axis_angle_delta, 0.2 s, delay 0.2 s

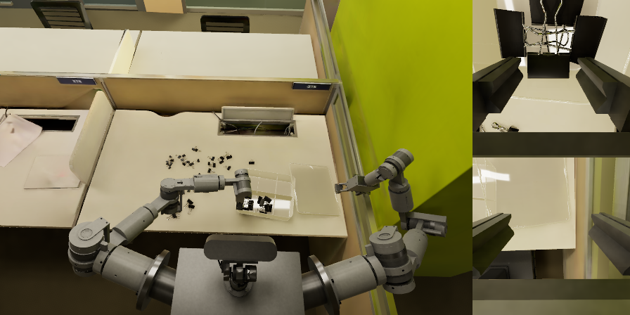R 402 -478 272, 24 3 -97, -4 -100 -4, 74. L 440 -4 47, 8 -1 -100, -99 10 -8, 56. Camera -178 8 1437, 54 1 -84, 4 -100 1

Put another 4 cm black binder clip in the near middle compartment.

right rotation: 0.36 0.44 0.82 0.1
left position: 0.4 1.5 5.3; rotation: -0.13 0.20 0.97 2.0; gripper: 5.5
